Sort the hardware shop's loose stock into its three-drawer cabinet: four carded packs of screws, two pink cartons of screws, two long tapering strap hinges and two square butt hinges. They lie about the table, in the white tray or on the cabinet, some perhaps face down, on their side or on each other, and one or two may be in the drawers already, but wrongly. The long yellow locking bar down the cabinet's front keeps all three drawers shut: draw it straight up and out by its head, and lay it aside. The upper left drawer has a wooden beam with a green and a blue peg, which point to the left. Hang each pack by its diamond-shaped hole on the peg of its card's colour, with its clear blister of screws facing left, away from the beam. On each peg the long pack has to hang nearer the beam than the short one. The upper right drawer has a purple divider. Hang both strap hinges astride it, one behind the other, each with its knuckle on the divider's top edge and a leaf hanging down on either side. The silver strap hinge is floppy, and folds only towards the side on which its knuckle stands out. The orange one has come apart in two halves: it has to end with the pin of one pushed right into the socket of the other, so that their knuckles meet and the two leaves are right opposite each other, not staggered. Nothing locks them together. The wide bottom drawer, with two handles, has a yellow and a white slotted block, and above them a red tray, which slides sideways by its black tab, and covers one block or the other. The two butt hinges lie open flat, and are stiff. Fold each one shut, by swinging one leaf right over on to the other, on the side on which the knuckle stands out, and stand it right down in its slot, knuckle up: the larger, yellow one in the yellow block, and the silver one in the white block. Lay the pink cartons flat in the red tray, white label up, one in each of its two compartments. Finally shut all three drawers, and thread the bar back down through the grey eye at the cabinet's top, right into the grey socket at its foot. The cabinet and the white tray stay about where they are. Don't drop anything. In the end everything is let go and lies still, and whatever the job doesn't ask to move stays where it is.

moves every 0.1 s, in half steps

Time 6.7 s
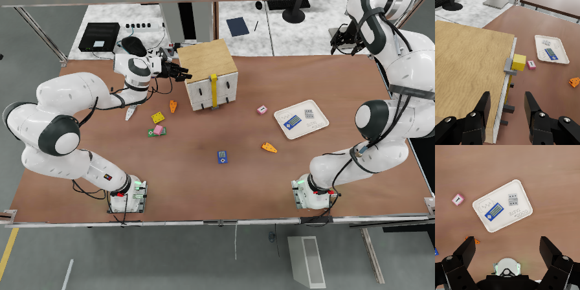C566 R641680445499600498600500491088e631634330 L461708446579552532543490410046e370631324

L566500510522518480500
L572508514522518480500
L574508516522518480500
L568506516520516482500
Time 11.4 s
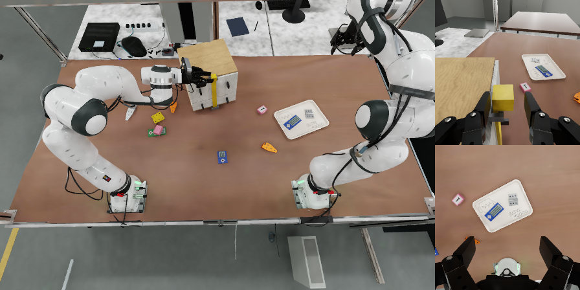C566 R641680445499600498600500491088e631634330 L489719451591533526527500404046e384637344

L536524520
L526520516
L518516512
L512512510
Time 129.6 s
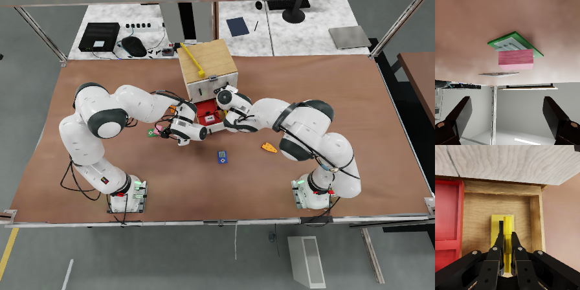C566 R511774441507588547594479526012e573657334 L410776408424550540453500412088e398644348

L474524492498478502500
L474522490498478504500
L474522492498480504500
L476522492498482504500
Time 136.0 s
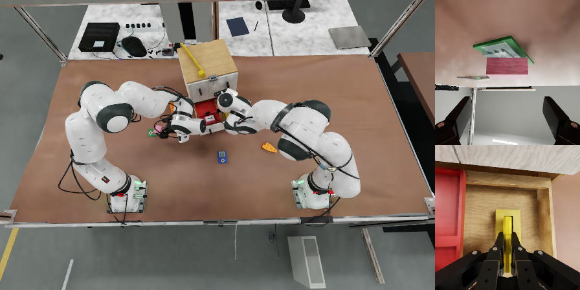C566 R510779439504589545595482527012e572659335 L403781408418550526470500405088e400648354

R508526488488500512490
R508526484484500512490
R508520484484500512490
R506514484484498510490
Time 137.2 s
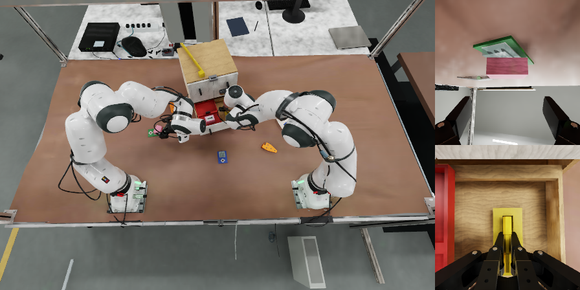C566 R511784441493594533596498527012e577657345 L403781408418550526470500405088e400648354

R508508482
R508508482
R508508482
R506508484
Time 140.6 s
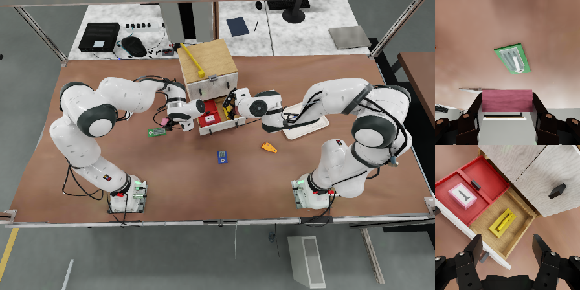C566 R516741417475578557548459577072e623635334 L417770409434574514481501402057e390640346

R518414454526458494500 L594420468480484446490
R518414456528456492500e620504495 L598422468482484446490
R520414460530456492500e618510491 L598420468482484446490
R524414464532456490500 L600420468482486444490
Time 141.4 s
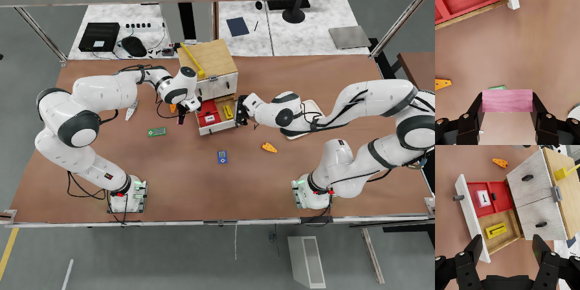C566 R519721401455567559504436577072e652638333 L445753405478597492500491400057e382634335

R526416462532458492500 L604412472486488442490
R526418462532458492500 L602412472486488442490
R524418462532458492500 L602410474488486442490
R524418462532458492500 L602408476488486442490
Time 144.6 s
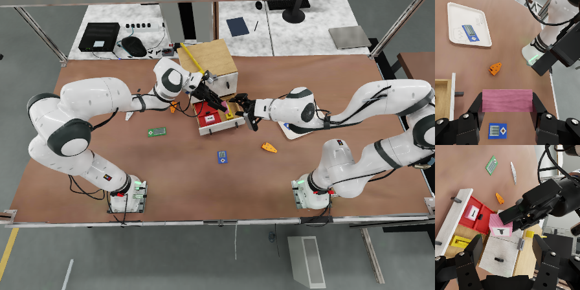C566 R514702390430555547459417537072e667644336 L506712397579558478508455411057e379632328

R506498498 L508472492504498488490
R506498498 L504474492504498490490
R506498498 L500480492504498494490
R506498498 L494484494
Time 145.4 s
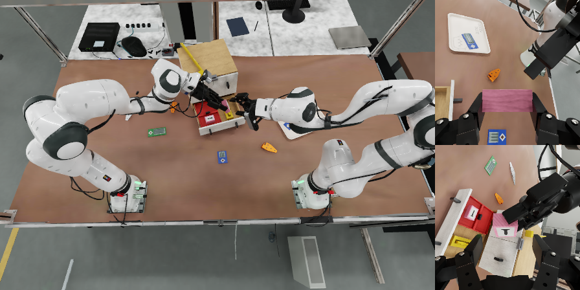C566 R515701390430554547459416537072e668645336 L507709395581555481507457410057e378632325

R502504498
L504502502
L504502502
L504502502
L504502502
L504502502
L504502502
L504502502
L504502502
L504502502
L504502502
L504502502
L504502502
L504502502
L504502502
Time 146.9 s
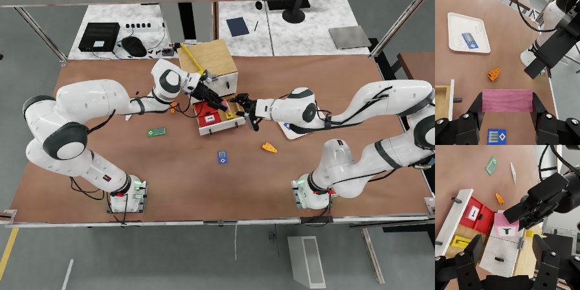C566 R515702390430554546459416537072e668645336 L507709395581555480507457410057e378632325

L504500502
L504498502
L502498502
L502498502
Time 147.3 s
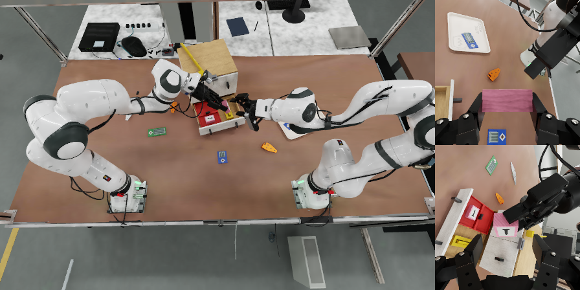C566 R515702390430555546459416537072e668645336 L507709395581555480507457410057e378632325

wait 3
R492506506
R484512510
R476518514
R468526520
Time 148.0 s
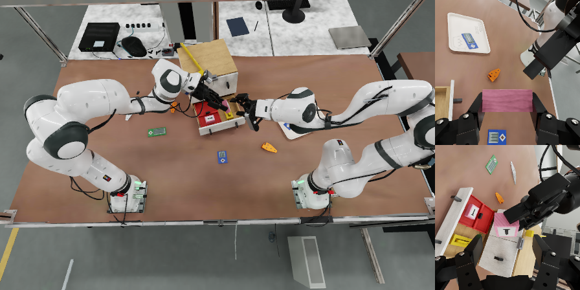C566 R515702391430554547459416536072e668645336 L507709396581555480507457410057e378632326

R460528522
R454528520
R452526518496502502500
R458520512
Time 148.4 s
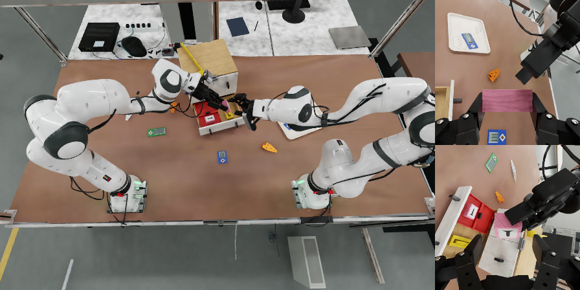C566 R513705393431554548459416536072e664643337 L507709396581555480507457410057e378632326

R462520512
R464518512
R464520512
R464520512
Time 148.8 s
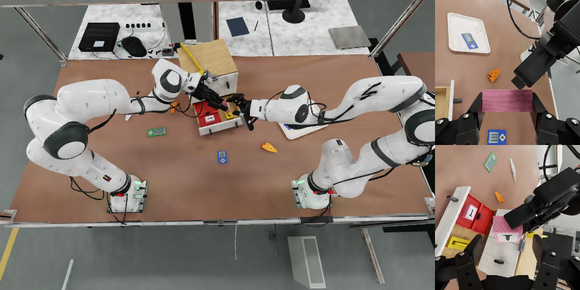C566 R511706394431554548460416536072e660641338 L507709396581555480507457410057e378632326

R468518510
R470514508
R474512506
R476510504
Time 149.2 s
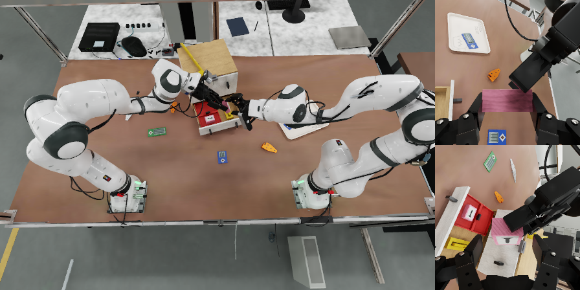C566 R510707395431554548460416536072e658641338 L507709396581555480507457410057e378632326

R478510502
R480510502
R482512504
R484510504
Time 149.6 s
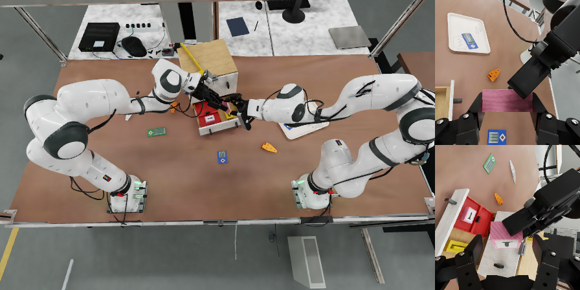C566 R508708395430554547460416537072e656640338 L507709396581555480507457410057e378632326

R490508502500500500473
R496502502500500500474
R502500500500500500474
R506496500500500502489
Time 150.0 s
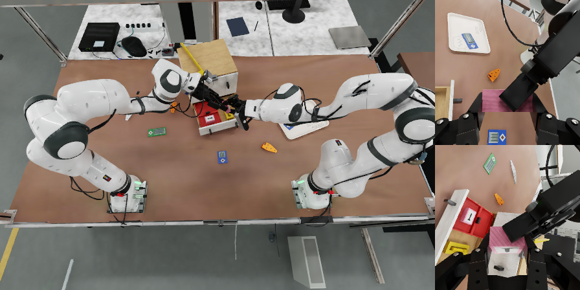C566 R506709395430554547460416537045e652639338 L507709396581555480507457410057e378632326

R506496498
R506496498
R506496498
R506496498
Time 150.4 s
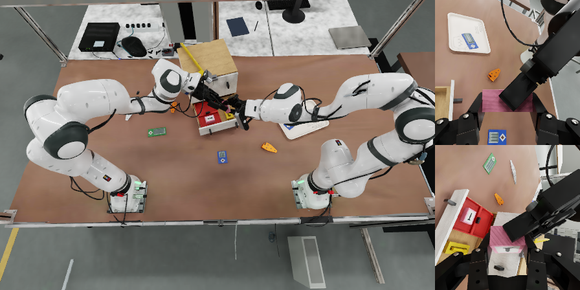C566 R506709395430554547460416537045e652639338 L507709396581555480507457410057e378632326

R506496498
R506496498
R506496498
R504496498500500500460
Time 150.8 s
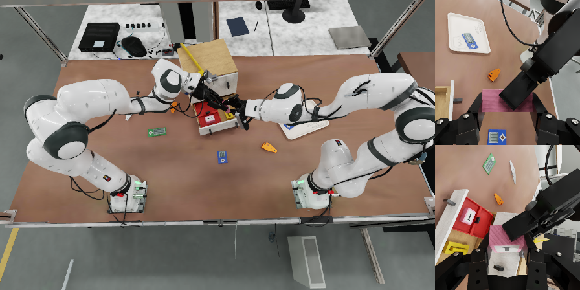C566 R507709395430554547460416537045e653639338 L507709396581555480507457410057e378632326

R504498496500500500460
R504500496500500500460
R502498496500500500460
R502498496500500500460
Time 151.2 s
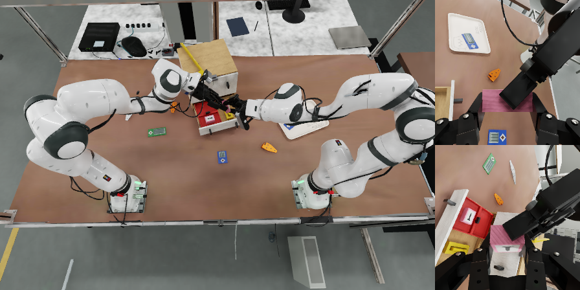C566 R507709395430554547460416537041e653639338 L507709396581555480507457410057e378632326

R502498496500500500460
hold
hold
hold
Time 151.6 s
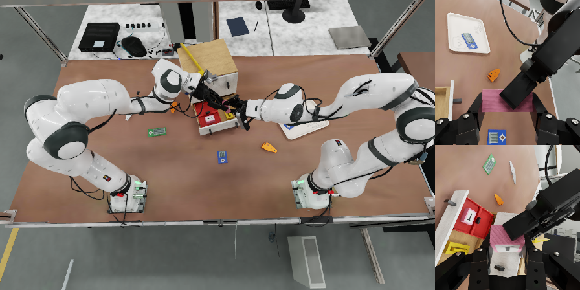C566 R507709395430554547461416537041e653639339 L507709395581555480507457410057e378632326

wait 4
L496500502
L496502502
L496502502
L496502502
L496502502
L496502502
L496502502
hold
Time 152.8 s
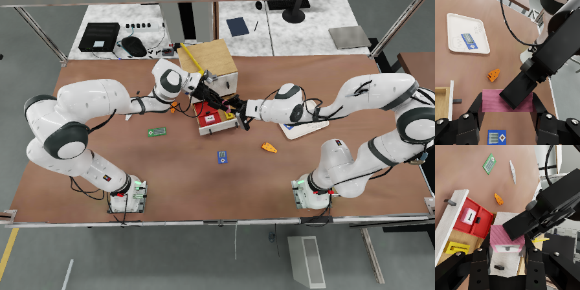C566 R507708395430554547461416537041e654639339 L507709395581555480507457410057e378632326

L498502502498498500519
L498502502498498500520
L498502502500498500520
L498500500500500500513
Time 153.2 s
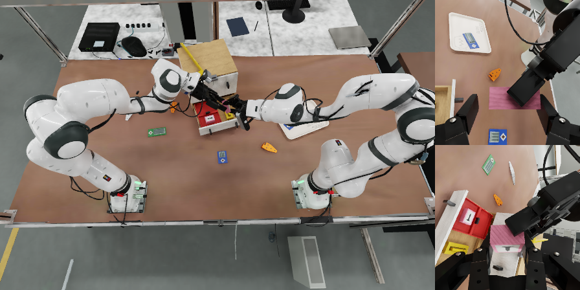C566 R507707394430553547461416537041e654639338 L506709396581555481508457410076e378632326

R502506504 L504498494
R502510504 L506496492
R502510504 L506496492
R502508504 L506496492
R502508504 L506496492
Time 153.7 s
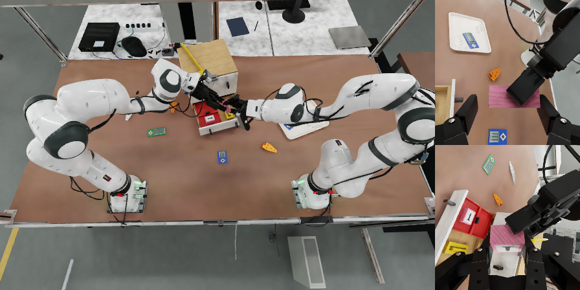C566 R507708394430553547461416537041e654640338 L506709396581555480507457410076e378632326

R500506504 L504496496
R498506502 L502496498
R498504502 L502496500
R498502500 L502496500
R496502500 L502496502
R496502500 L476480508
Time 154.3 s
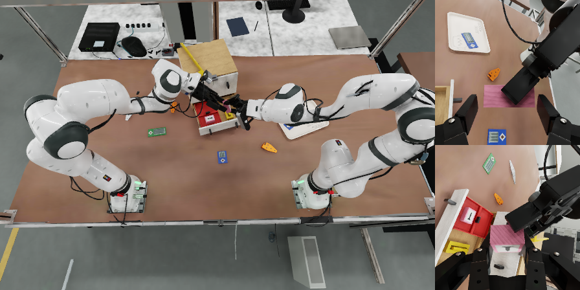C566 R508708395430554547461416537041e655640338 L507709395581555480507457410076e378632325

R496502500 L452464514
R496502500 L436456516
R496502500 L418444518
R496502500 L408444514
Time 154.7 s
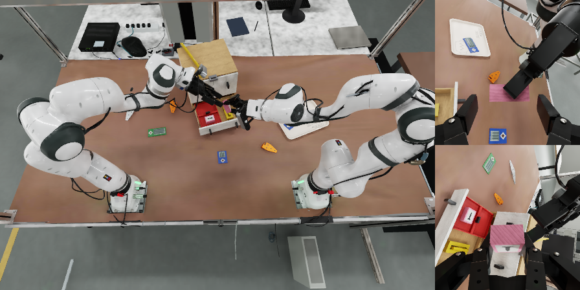C566 R508708395430554547461416537041e654639338 L501702399583552480505457410076e375631323

R496502500 L416456506500500506500
R486520516506494488490 L436446498498498508500
R474538530512490478490 L454436494496498508500
R470544538514488474490 L470438492496498508500
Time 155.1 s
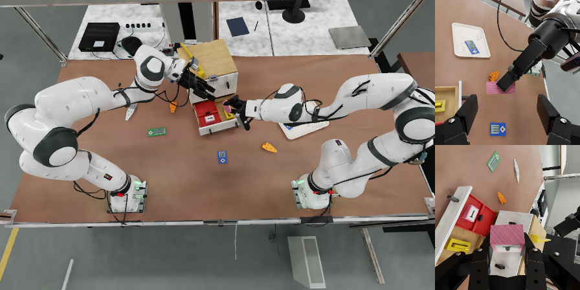C566 R507712396432557547455418535041e651639338 L494692400583552480505458409076e371631318

R458548548518488470490 L478426496496498508500
R452548554520486468490 L482418500496498508500
R452544550520486470490 L484424504496496508500
R450548556522484468490 L484450506498496508500
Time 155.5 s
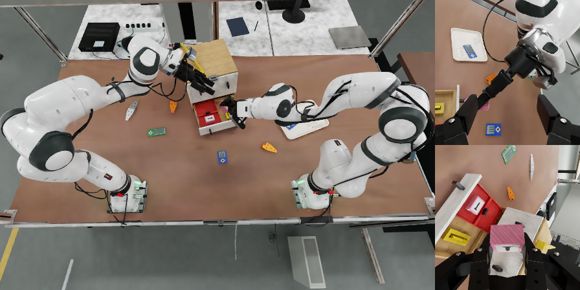C566 R503720402438563547441423525041e638636338 L494680399583552480505458409076e369631315

R450554560524484464490 L484478506498496508500
R458542552520486470490 L484500504496498508500
R454546556522486468490 L484508504496498508500
R452548558524484466490 L484508504496498508500
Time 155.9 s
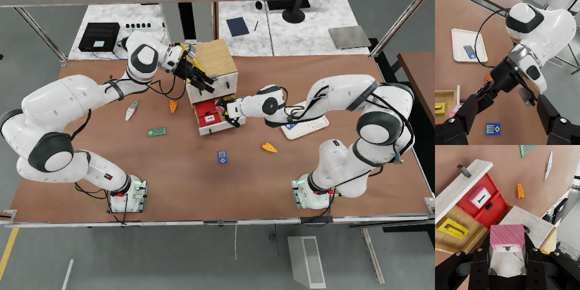C566 R498728409446569549428433515041e623635335 L493678399582553480506458409076e369631314

R460538552522486472490 L486504506496498506500
R458544556524484470490 L490500504
R456550560524484466490 L496498502
R462542554520486472490
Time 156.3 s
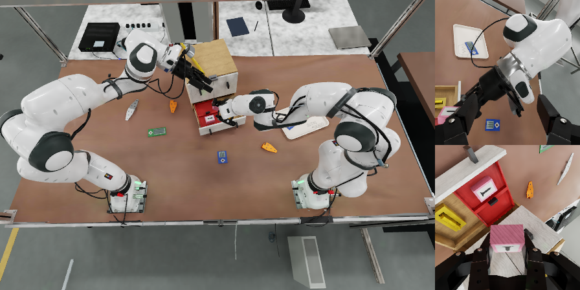C566 R494735415453572551417444503041e608637331 L491679400581555480507457410076e369631314

R458548558522486468490
R458554562524486466490
R466544558520488472490
R464548562522488468490
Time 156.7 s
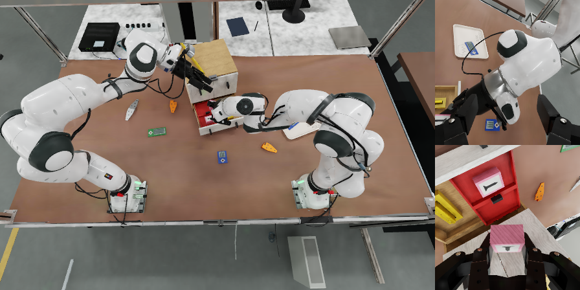C566 R489743422460573555410457493041e594642330 L491679399581555480507457410076e369631314

R462552566522486464490
R466540558518488470490
R462546562520488468490
R460550566522486464490
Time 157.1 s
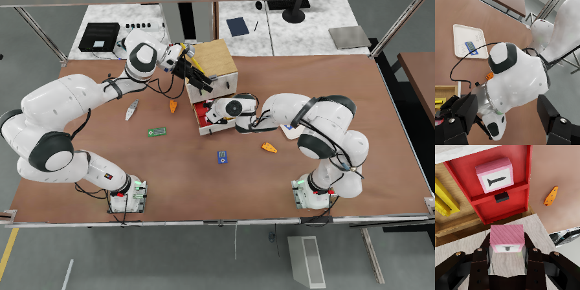C566 R485751428468574559405472483041e584648331 L491679399581555480507457410076e369631314

R466540558518488470490
R462546560520488468490
R464548560520488468490
R468542556518490472490
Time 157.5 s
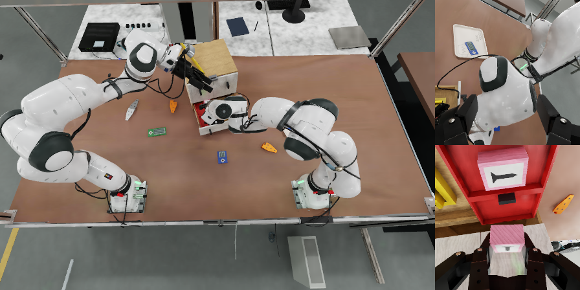C566 R481759434475573563404489475041e575655333 L491679399581555480507457410076e369631314

R472542546514492478490
R480538536510496486490
R488532530508496490490
R492526524506498492490
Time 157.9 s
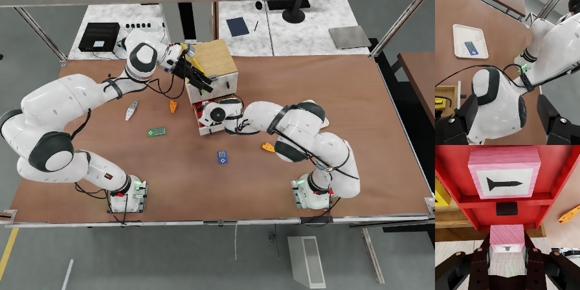C566 R478767437479572566404496473041e569662335 L492679399581555480507457410076e369631314

R492518522506498494490
R492512520504498496490
R492508520
R492508518
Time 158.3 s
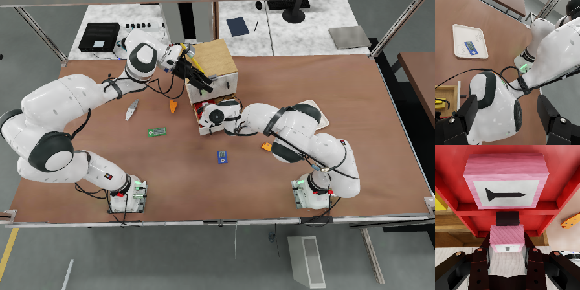C566 R478771438480572566404499472041e567665335 L492679399581555480507457410076e369631314

R494508518504498498490
R492506516
R492502516
R492496516
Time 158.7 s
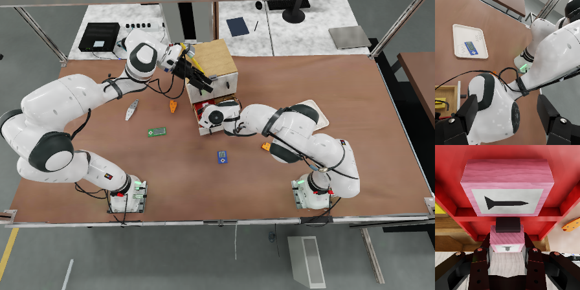C566 R478773439480572566404500472041e566666335 L492679399581555480507457410076e369631314

R494492516
R494490516
R494490514
R496492512
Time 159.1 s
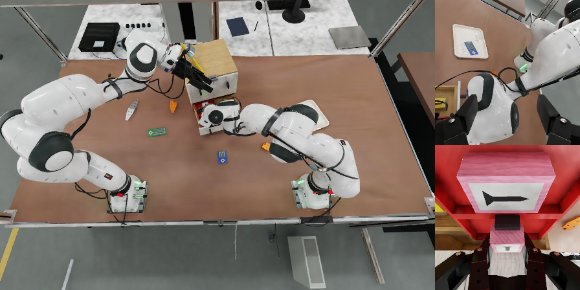C566 R477772440480572567404500472041e565666336 L492679399581555480507457410076e369631314

R496496508
R498498504
hold
hold
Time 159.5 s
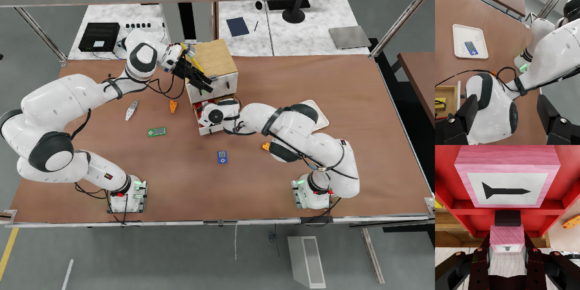C566 R477772441480571567404500471041e565667336 L492679399581555480507457410076e369631314

hold
hold
hold
hold
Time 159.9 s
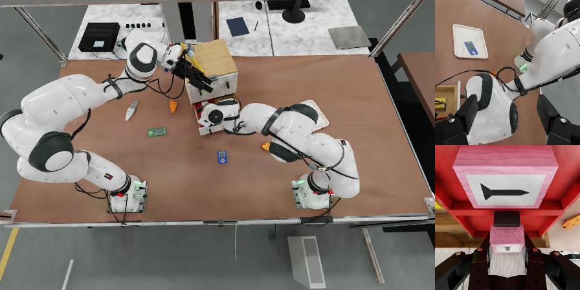C566 R477772440480571567404500471041e565667336 L492679399581555480507457410076e369631314

R502510500498502498490
R502520500494502498490
R502530500492502498490
R502534502492502496490
R502526504494502496490
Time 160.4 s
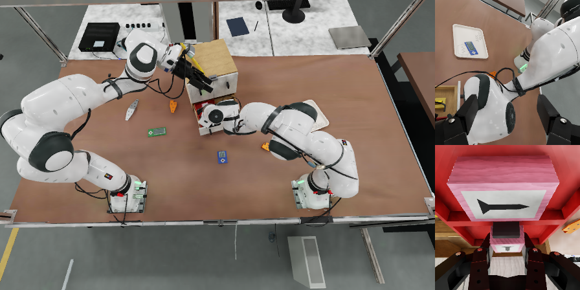C566 R477776440480573565404498472041e565668339 L492679399581555480507457410076e369631314

R502516504
R502506502
hold
R502502498498500494514
